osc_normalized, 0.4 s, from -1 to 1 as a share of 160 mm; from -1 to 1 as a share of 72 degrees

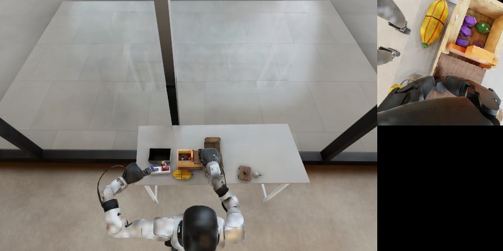R 362 -16 121, 1 29 -96, 91 39 13, 14, tips -18 89 121, -17 111 114, -53 60 56. L 241 282 174, 30 -12 -95, 48 -84 25, 46, tips 4 55 129, 5 110 133, 42 40 58. Camera -97 22 1204, 53 4 -85, 5 -100 -1

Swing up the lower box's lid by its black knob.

[0.091, 0.016, 0.182, -0.012, 0.227, -0.001, 1.00, 0.000, 0.000, 0.000, 0.000, 0.000, 0.000, 0.000, 0.000, 0.000, 0.000, 0.000, 0.000, 0.000, 0.000, 0.000, 0.06, 0.000, 0.000, 0.000, 0.000, 0.000, 0.000, 0.000, 0.000, 0.000]
